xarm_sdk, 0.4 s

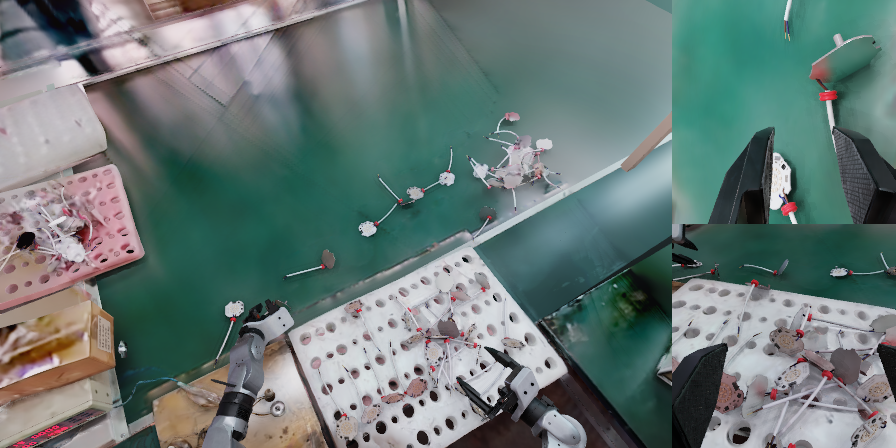R 168 -279 178, 89 36 -26, 38 -93 0, 82. L 459 94 55, 71 -27 -65, -70 -27 -66, 32. Camera 106 31 953, 51 -17 -84, -33 -95 0
right.set_servo_cartesian([167.9, -279.3, 177.9, -179.9, -74.7, 22.1])
right.set_gripper_position(850)
left.set_servo_cartesian([459.5, 93.6, 55.5, -134.4, -22.3, -90.2])
left.set_gripper_position(328)

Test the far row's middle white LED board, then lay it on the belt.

right.set_servo_cartesian([167.9, -279.4, 178.0, -180.1, -74.7, 22.2])
left.set_servo_cartesian([419.9, 94.8, 110.8, -135.0, -23.3, -90.5])
left.set_gripper_position(849)
